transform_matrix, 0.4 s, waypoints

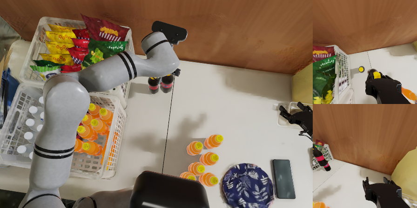R 430 -427 265, 77 29 -57, 37 -93 3, 64. L 477 41 304, 33 -6 -94, -17 -99 0, 28. Camera 127 21 1008, 30 5 -95, 18 -98 0
right matrix: 0.516 0.369 0.773 0.430 0.232 -0.929 0.289 -0.427 0.824 0.030 -0.565 0.265; gripper: 0.064
left matrix: 0.926 -0.172 0.335 0.477 -0.161 -0.985 -0.061 0.041 0.340 0.003 -0.940 0.304; gripper: 0.028

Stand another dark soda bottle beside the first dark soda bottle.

left matrix: 0.926 -0.176 0.334 0.506 -0.166 -0.984 -0.057 0.035 0.339 -0.003 -0.941 0.225; gripper: 0.000
